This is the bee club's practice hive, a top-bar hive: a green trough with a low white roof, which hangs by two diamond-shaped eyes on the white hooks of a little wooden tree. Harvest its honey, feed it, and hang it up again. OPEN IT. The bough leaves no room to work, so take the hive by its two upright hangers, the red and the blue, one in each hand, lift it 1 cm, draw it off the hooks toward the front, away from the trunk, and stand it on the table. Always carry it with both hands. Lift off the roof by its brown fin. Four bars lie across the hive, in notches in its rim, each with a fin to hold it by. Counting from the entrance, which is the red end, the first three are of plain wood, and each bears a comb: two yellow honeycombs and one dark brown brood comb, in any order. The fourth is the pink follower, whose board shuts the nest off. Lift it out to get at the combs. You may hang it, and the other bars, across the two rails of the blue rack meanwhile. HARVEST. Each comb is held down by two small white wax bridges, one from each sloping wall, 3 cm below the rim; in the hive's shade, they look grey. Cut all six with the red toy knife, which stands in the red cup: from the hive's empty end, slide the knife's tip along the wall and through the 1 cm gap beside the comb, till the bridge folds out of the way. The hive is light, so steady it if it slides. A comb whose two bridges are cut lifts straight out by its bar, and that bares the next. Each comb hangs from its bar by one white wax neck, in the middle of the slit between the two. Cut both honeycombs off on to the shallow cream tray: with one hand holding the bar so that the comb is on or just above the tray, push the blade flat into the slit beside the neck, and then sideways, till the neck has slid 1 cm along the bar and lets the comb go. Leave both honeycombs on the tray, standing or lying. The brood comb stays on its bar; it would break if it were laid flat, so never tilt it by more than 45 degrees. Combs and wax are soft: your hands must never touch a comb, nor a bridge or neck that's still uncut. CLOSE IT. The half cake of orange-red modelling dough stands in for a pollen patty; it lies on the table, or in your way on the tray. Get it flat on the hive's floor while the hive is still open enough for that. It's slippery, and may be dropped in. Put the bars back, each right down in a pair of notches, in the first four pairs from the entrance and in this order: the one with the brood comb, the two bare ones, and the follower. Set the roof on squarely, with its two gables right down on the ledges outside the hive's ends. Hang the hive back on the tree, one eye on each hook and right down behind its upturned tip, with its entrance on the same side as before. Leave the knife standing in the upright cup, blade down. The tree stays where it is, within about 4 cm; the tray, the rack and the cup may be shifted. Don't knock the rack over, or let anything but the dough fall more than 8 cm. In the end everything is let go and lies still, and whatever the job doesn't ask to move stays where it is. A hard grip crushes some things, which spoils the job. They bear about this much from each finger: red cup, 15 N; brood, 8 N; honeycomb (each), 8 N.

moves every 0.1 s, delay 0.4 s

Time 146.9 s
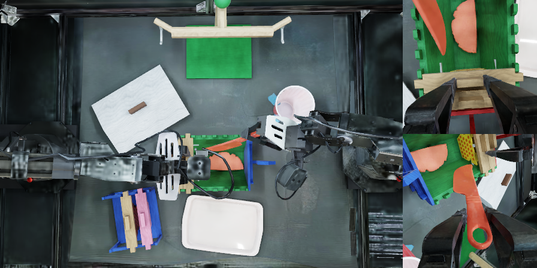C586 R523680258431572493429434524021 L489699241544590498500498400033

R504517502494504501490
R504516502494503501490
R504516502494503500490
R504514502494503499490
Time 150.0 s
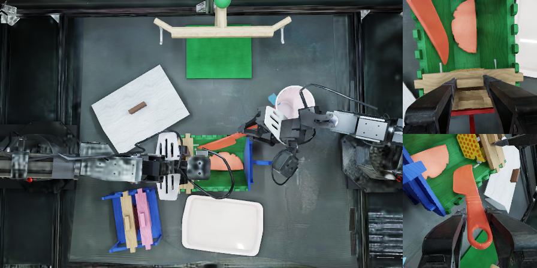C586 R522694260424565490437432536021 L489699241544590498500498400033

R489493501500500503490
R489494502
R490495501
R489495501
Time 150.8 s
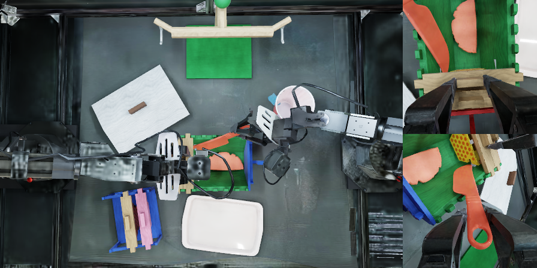C586 R517694261424564490437431537021 L489699241544590498500498400033

R488493501501501503490
R488493502500501503490
R487493502501501503490
R488492502501501503490
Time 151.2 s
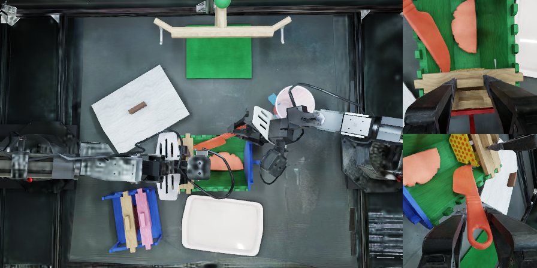C586 R515695260424564489437431536021 L489699241544590498500498400033

R490490502501501503490
R492490503500501503490
R494491502
R494492503
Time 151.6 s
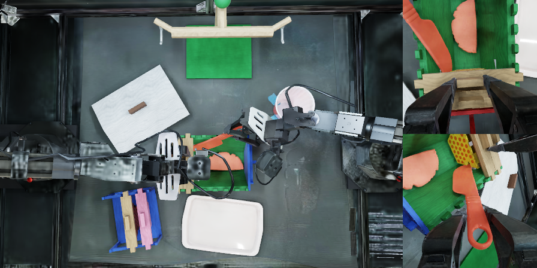C586 R513696260423563489438431536021 L489699241544590498500498400033

R495492503
R496493502
R499496502
hold
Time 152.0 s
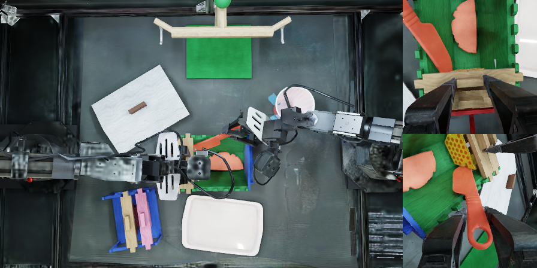C586 R512695260423563490438430536021 L489699241544590498500498400033

hold
hold
hold
hold
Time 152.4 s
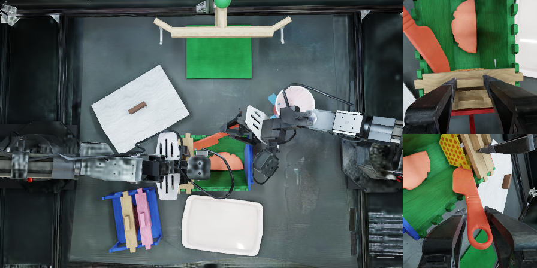C586 R511694261422562490440429536021 L489699241544590498500498400033

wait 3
R508499498500499499490
R517499497
R525499497500499497490
R528501496500498496490
R528495499500498496490
R526490501500498496490
R518493500501498497490
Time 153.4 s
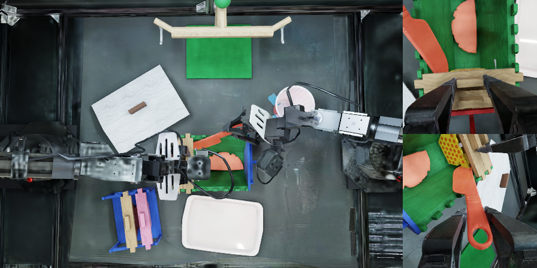C586 R514691261422561490440429537021 L489699241544590498500498400033

R515495502501498497490 L501499500
R514495502501499497490 L502497500
R513495503 L503496500
R510496503 L504496500
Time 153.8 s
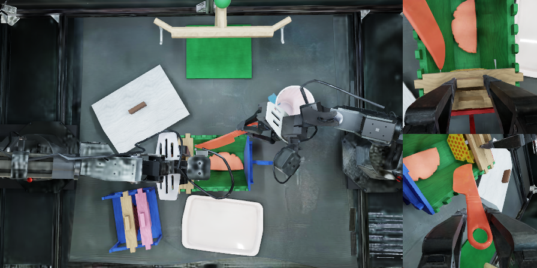C586 R522686262423563489438431536021 L489699241544590498500498400033

R508497502 L504495499
R506497503 L505495499
R504499502 L504492499
R501501501 L503489499
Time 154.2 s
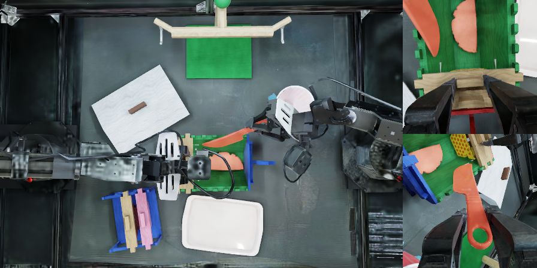C586 R526684263425565490436432535021 L489699241543590498500498400033

R500503500 L503487499
R499502500 L503485499
R499503500 L504487499
R499503500 L504488499
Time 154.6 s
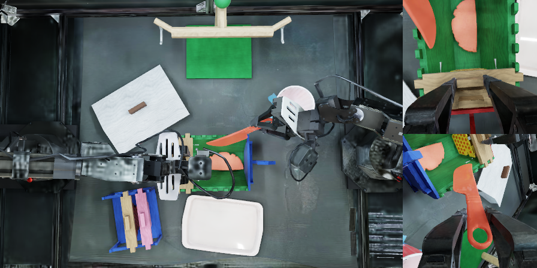C586 R528682264425565489436432535021 L489699241542591498500498400033

R499502500 L505489499499500497490
R499502500 L505489499499500497490
L505489499500500497490
L504491499
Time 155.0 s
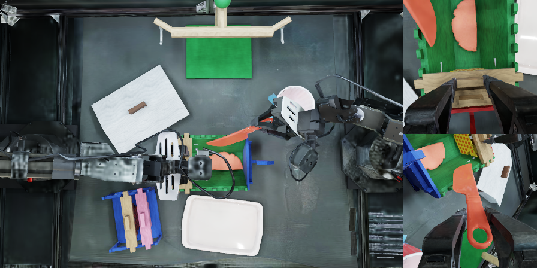C586 R528682264425565490436432535021 L489698241541591498500498400033

L503494498
L501497499
hold
hold
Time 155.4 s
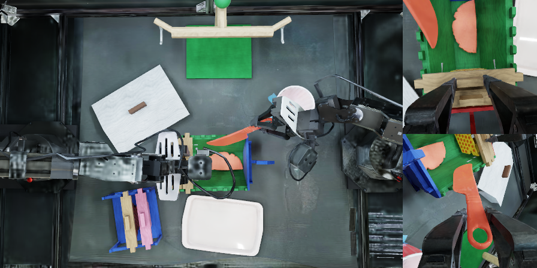C586 R528683264425566490435432535021 L490696242543590498500498400033

hold
R506492501495506499490 L501493499
R511485503491512498490 L502486499
R515479500490514498490 L502481499
R516477498490514498490 L502481499
R515478487490512497490 L502477497
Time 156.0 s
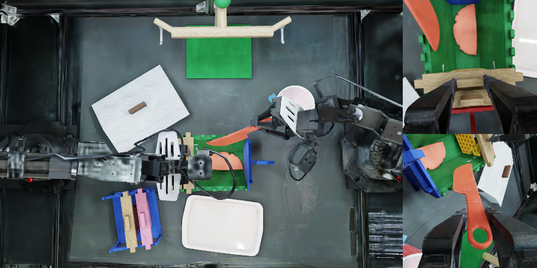C586 R528682264426566490436434539021 L490695242543590498500498400033

R514477477491510497490 L502475496
R511479468491507497490 L502472495
R510481464492505497490 L502471493
R509484463492505497490 L502477487499502500490
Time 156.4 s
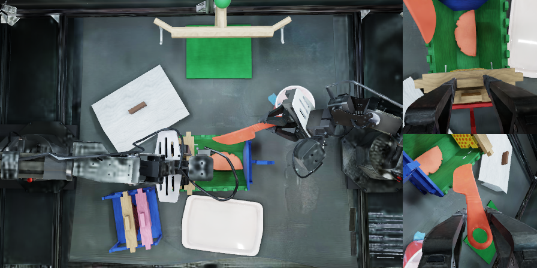C586 R534675264426568495444444561021 L491688242544590499500499400033

R508485462492505497490 L504481482
R508486462493505497490 L505487475500502500490
R508487462493505497490 L505490472500503499490
R508492461494505497490 L506497470500503500490
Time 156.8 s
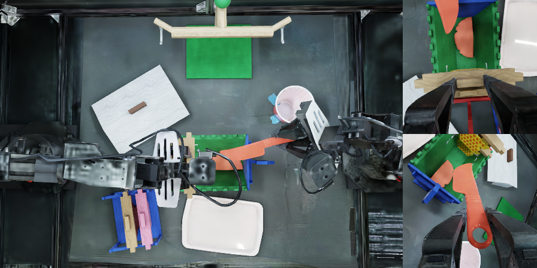C586 R538669252429570493449456574021 L492678240544590498499498400033

R508498462495506496490 L506500471
R507503462496506496490 L507504471500502501490
R507508462497507496490 L506507470501503500490
R506514465499508497490 L506511471501503500490
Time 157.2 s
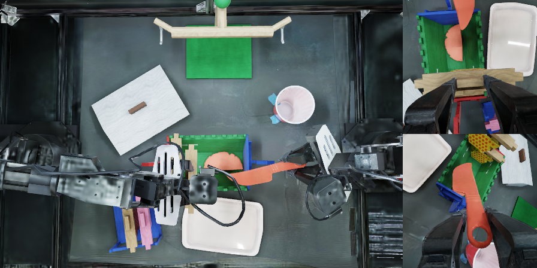C586 R542665238432572491455467583021 L493673231546589496497497400033

R506518466501508498490 L506513471501503500490
R505524470504509499490 L507517474500503500490
R505528472505510500490 L506519475
R505531475506510503490 L506521475500502500490
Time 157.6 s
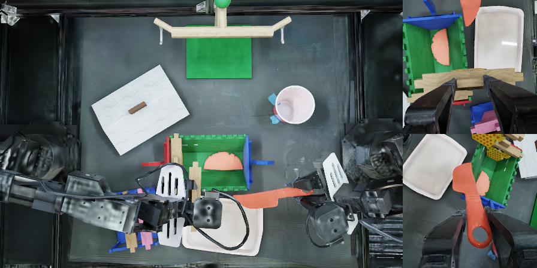C586 R545666226435575492462476590021 L495673222546589495495497400033

R505533476507510505490 L505523475
R505533477508509509490 L505524477501502500490
R505532477508507512490 L505525477501503500490
R505530477507505515490 L504526479
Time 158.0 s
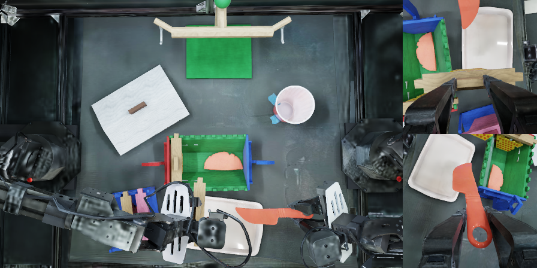C586 R547674214435576501476478595021 L497678213546589494493497400033

R504529477506503517490 L503526480501502500490
R503528478504501519490 L502527485
R501528479502500521490 L501528489
R500517487502498515490 L498523495
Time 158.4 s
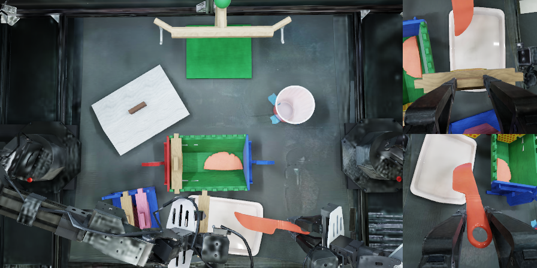C586 R549687203428568515494473596021 L500686204547588493490497401033

R499514490501497513490 L498521497
R497515491498498514490 L497521496501501501490
R498515491498497514490 L497522496
R495511495496497513490 L496520497
